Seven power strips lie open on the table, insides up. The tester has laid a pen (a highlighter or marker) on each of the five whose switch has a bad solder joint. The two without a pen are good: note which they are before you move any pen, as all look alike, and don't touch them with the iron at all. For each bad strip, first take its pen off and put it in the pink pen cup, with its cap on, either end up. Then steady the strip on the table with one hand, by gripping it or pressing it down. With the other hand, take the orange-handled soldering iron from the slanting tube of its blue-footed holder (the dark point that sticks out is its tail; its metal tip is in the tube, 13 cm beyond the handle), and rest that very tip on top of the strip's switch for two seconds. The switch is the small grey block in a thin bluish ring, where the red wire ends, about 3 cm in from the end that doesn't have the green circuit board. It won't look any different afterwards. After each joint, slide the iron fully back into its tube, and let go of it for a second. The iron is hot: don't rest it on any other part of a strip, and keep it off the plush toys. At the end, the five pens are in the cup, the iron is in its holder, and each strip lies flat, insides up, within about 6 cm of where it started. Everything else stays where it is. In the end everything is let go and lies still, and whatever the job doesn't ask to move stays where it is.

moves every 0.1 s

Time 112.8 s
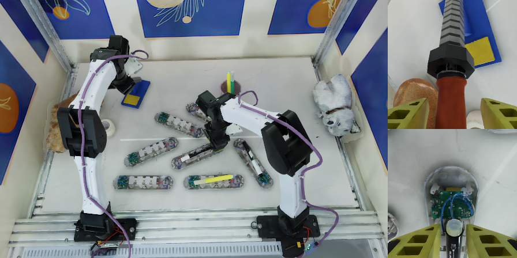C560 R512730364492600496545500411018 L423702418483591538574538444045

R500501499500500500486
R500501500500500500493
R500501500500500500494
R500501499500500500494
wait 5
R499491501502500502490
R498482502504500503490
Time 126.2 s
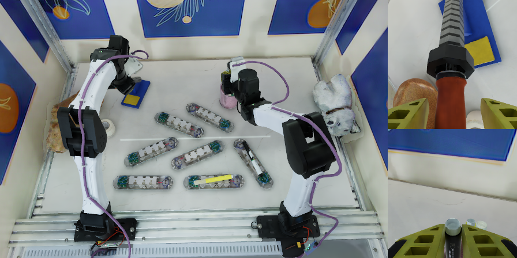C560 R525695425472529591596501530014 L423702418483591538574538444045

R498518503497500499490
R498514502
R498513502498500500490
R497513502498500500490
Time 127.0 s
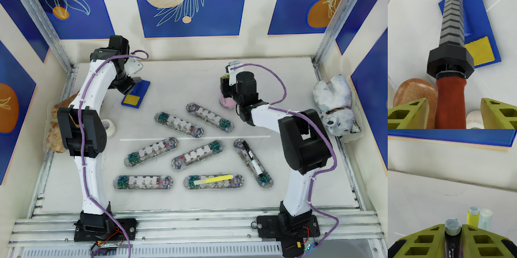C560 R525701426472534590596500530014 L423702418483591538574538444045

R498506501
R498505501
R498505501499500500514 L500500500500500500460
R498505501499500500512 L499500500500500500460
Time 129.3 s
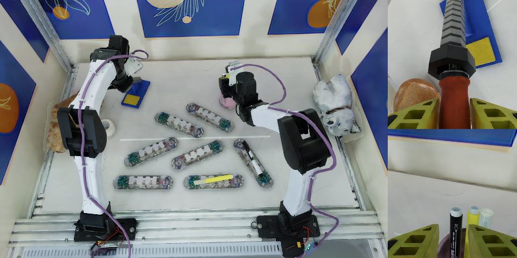C560 R525700426472532591596500530025 L423702418482591538574538445025

R506459474505499503500
R506473462500498502500
R507486453495497501500
R498499451490495500500 L499495492
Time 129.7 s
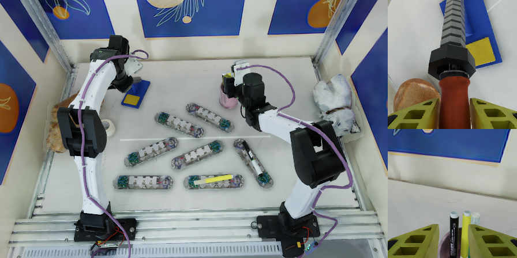C560 R528690418471527592595501530025 L423702418482591538574538445025

R486510450486492500500 L496489485
R477521449483489500500 L495484478501500500490
R482522459485491500500 L496483480
R484523459484491500500 L494475469501500500490
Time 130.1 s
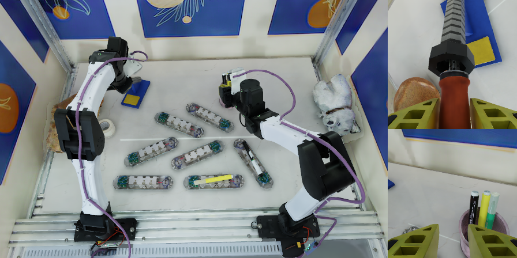C560 R523692408465535587593503536025 L423701417483590541575539446026

R484522457484491500500 L491468460501499500490
R480522450483490500500 L488462451
R484516459486492500500 L490468459
R484517459485492500500 L490472461501499501490
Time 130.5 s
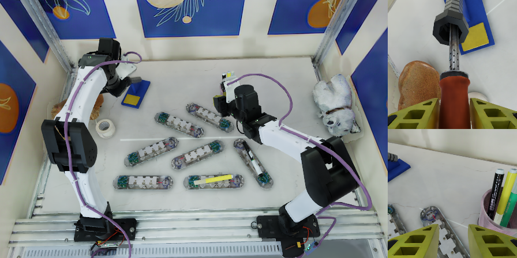C560 R517697399459544580590507543025 L421693407484589542576539447026

R484520457484491500500 L489475460502499502490
R480522451482490500500 L487471455504498502490
R486518458486492500500 L490473463
R487519458485492500500 L491475462502499501490
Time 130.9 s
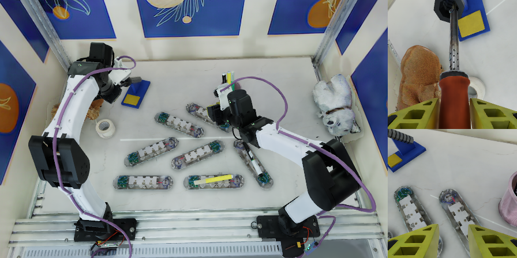C560 R510701390453553571586511549025 L419687396484588545577539450026

R487521456484491499500 L490478461503498501490
R482523450482490499500 L488477454504497501490
R487518457485492499500 L491479463503498501490
R488517457485492500500 L497483463503498500490
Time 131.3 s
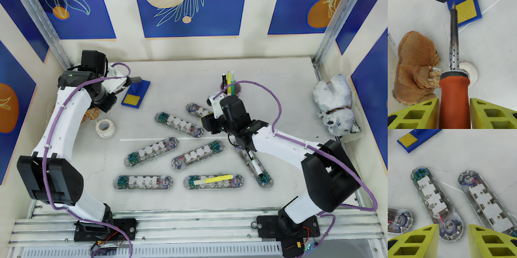C560 R505706382448560561583516554025 L418683386485588545578538451026

R488518455484492500500 L500489463503497499490
R483520449482490500500 L503493455502497499490
R481522446481489499474 L507492453502497498490
R483523448481489498474 L512492455503497498490
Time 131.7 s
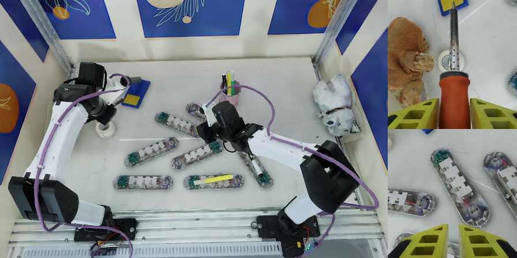C560 R497709372442566549577523560004 L421683372488589544580535451026

R484524450482489497491 L512497455502497498490
R491520461485492497500 L506497468501497499490
R494526467486494495500 L505498468501496499490
R496531471486495494500 L507498467502495499490
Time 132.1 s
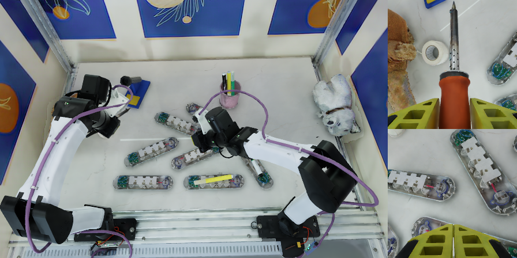C560 R493713364440570539572527563000 L425685361492590542581530451026

R495535471486495492500 L511502458501495498490
R499537474486496492500 L512500456502494498490
R503536478486497492500 L512500457503492497490
R505533482487499492500 L510501461503491498490
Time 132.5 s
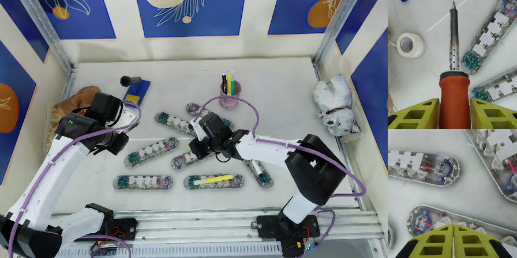C560 R491722360443575532572528564000 L433686350498591541583525449026

R505524484489499494500 L511502465503490498490
R505514485492499495500 L512501468504490498490
R504506487493499497500 L513501472505490498490
R504505487494499498500 L516501476506492498490
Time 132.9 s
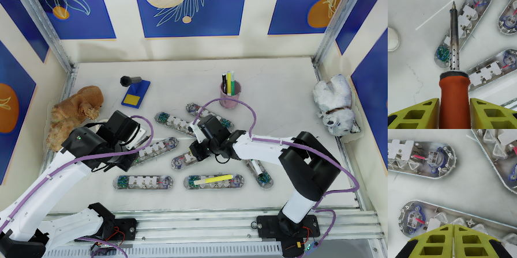C560 R491727359445579529573528562000 L444689336504592538584518449026

R503505487494499498500 L518500480506493497490
R503505487494499498500 L521500483506494496490
R503505488494499498500 L510498492507493498490
R503503490495499498500 L513499494506495499490
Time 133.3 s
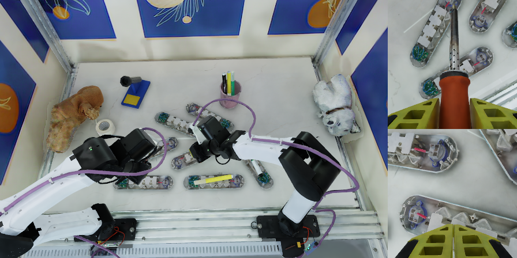C560 R492728357446580525573529562000 L453690328510592537584512447026

R502501494497499499500 L518501495506498500490
R501499497 L528502492506502500490
R499498500 L519499498507500500490
R499497501 L519505502506501503490
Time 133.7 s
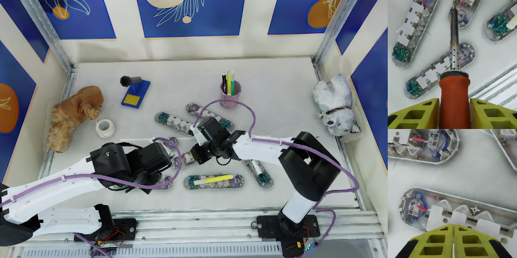C560 R493729356447582523573530561000 L461693322511594533580512442026

R499497502 L520509505506502506490
R499497502 L520510505505503508490
R499499501501500500500 L516511509505502508490
R500501501 L510508513506500507490
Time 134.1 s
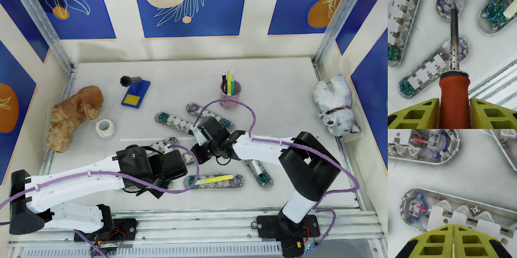C560 R493728356447582523573530561000 L466699320502596529576517438026

R500503500500500499500 L508506514506499506490
R501505501 L507504513507500506490
R501505501 L506500513507500504490
R501508500499500498500 L505495513508500501490
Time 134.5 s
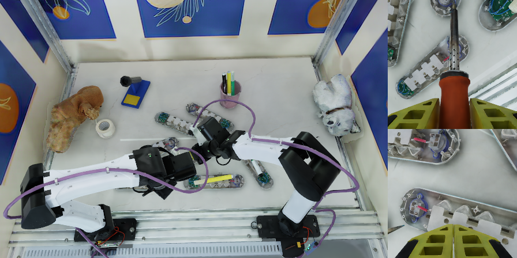C560 R492728356447581523573530561000 L467705320494596526574522437026

R502511500499500497500 L503491513509500499490
R502513500498500497500 L503489513509500499490
R505514498498500495500 L502489513509500499490
R507515497497501494500 L502489513509500499490
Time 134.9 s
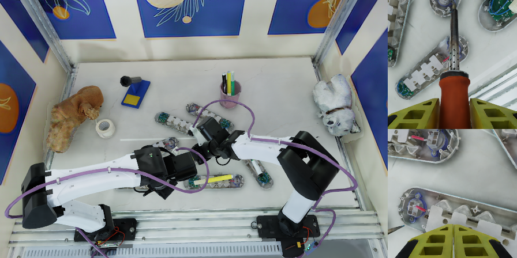C560 R492729356447582522573530561000 L468705320493596526574522437026

R508513497497501494500 L502489513509500499490
R507512499498501495500 L502490512508500499490
R506512499499501495500 L501492509507500499490
R506511500499501496500 L500495506505500500490
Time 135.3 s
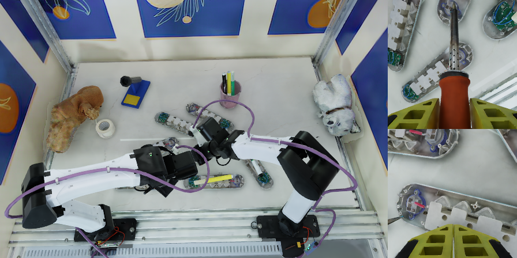C560 R493730355449583521573530561000 L468703322494595531574525438026

R506511500499501496500 L499497503503500500490
R506511501499501496500 L500497502
R505510501499501496500 L500498501
R505510500499501496500
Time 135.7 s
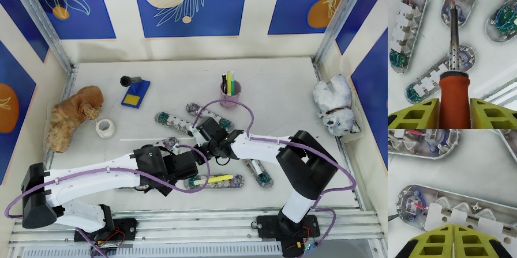C560 R493730355449583521573530561000 L468703324494594534574527438026

R506509499499501497500
R507509498499501497500
R507509498499500497500
R506509498499500497500
R506509498499500497500
R506509498499500497500 L498502498
R506509498499500497500 L497503498499500501490
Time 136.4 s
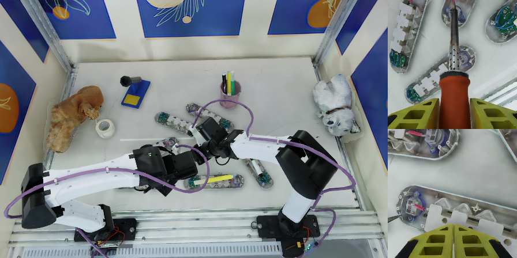C560 R492730355449583521573530561000 L468702324494594534574527439026

R506509498499500497500 L495506497
R506509498499500497500 L494509496498500504490
R506509498499500497500 L494510496498500504490
R506509498499500497500 L494510496498500504490
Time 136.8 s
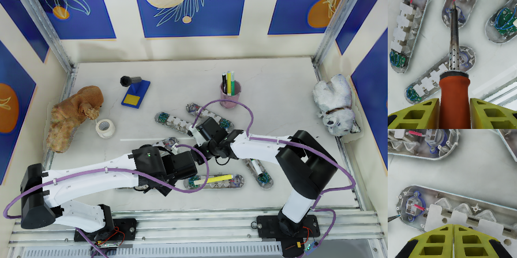C560 R492730355449583521573530561000 L468702324495594534575526439026

R506509498499500497500 L494510496498501504490
R506509498499500497500 L494510496498501504490
R506509498499500497500 L494510496498501504490
R506509498499500497500 L495508497498501503490
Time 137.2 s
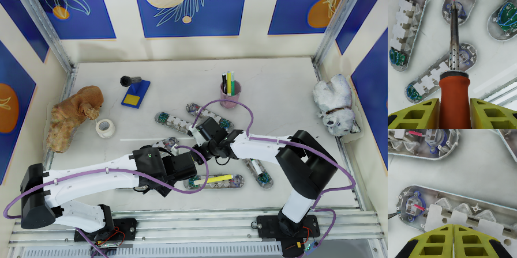C560 R492730355449583521573530561000 L467703323493594533574527439026

R506509498499500497500 L497505498
R506509498499500497500 L499503498
R506509498499500497500 L500502499
R506509498499500497500
R506509498499500497500
R506509498499500497500
R506509498499500497500
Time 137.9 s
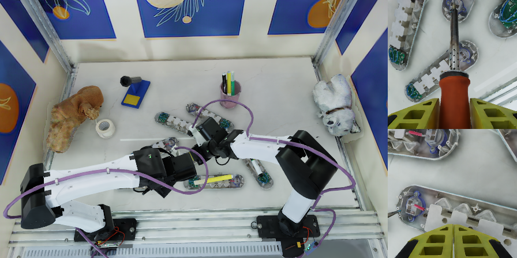C560 R492730355449583521573530561000 L467704323492594533574528439026

R506509498499500497500 L501503499499500501490
R506509498499500497500 L501504499499500502490
R506509498499500497500 L501506500499500503490
R506509498499500497500 L501507500499500504490
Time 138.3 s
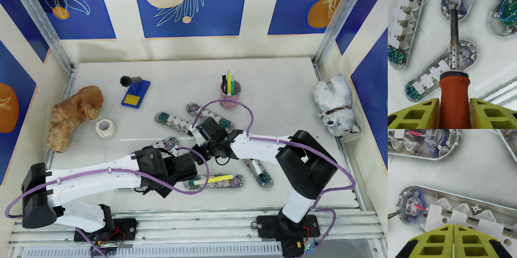C560 R492730355449583521573530561000 L467705323491594532573528438026

R506509498499500497500 L501507500499500504490
R506509498499500497500 L501507500499500504490
R506509498499500497500 L500504500
R506509498499500497500 L500503500
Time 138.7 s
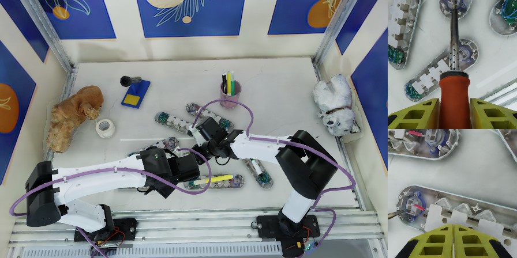C560 R492730355449583521573530561000 L467707323488594531573530438026

R506509498499500497500
R506509498499500497500
R506509498499500497500 L500502499
R506509498499500497500 L500502498499500501490
R506509498499500497500 L500502498
R506509498499500497500 L500502498
R506509498499500497500 L500502498
R506509498499500497500 L500502498
R506509498499500497500 L500502498
R506509498499500497500 L500502498
R506509498499500497500 L500502498
R506509498499500497500 L500501498
R506509498499500497500
R506509498499500497500
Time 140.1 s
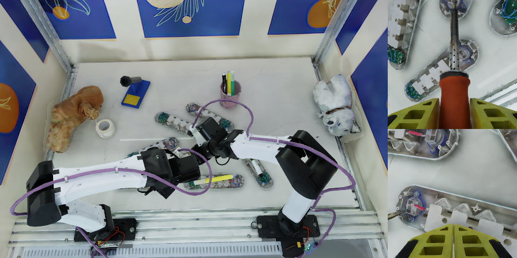C560 R492730355449583521573530561000 L467707323488594532572530438026

R506509498499500497500
R506509498499501497500
R506509498499500497500
R506509498499500497500
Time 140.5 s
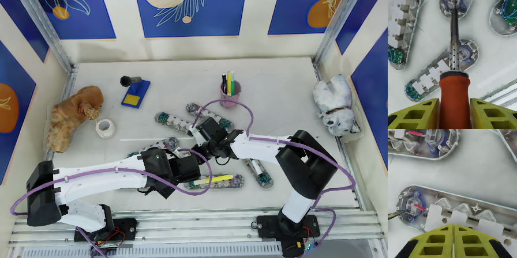C560 R492730355449583521573530561000 L467707323488594532572530438026

R506509498499500497500
R506509498499501497500
R506509498499500497500
R506509498499500497500
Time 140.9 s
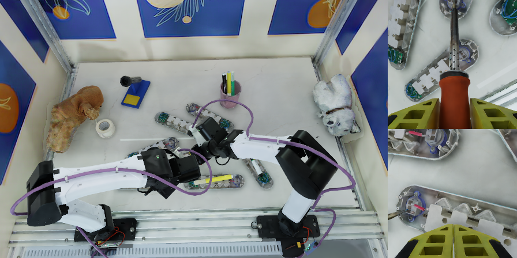C560 R492730355449583521573530561000 L467707323488594532572530438026

R506509498499500497500
R506509498499500497500
R506509498499500497500
R506509498499500497500
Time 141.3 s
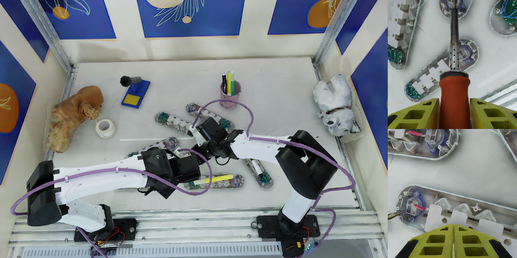C560 R492730355449583521573530561000 L467707323487594532572530438026

R506509498499500497500
R506509498499500497500
R506509498499500497500
R506509498499501497500
